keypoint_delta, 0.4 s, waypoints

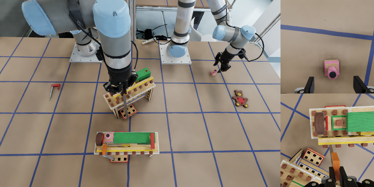R -51 464 273, 1 100 -3, 85 1 53, 11. L 609 736 655, 1 100 0, 15 0 -99, 66. Camera 809, 4 87 50, 100 -4 0

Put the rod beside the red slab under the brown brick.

R494508506509500506491500494 L501500500497500505499500496
